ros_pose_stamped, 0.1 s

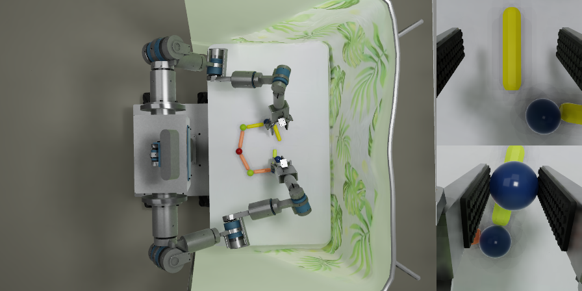R 493 -44 82, -4 34 -94, 99 14 1, 33. L 501 94 74, 15 -45 -88, -95 -33 0, 65. Camera 163 26 1991, 2 0 -100, 100 -2 2
right_pose: {position: {x: 0.4928, y: -0.0443, z: 0.0824}, orientation: {x: -0.646, y: -0.744, z: -0.117, w: 0.127}}
right_gripper: {position: 0.0331}
left_pose: {position: {x: 0.5012, y: 0.0944, z: 0.0740}, orientation: {x: 0.789, y: -0.563, z: 0.198, w: 0.142}}
left_gripper: {position: 0.0649}

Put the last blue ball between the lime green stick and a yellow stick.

right_pose: {position: {x: 0.4928, y: -0.0442, z: 0.0823}, orientation: {x: -0.646, y: -0.744, z: -0.117, w: 0.127}}
right_gripper: {position: 0.0225}
left_pose: {position: {x: 0.5023, y: 0.0949, z: 0.0811}, orientation: {x: 0.789, y: -0.563, z: 0.198, w: 0.142}}
left_gripper: {position: 0.0754}
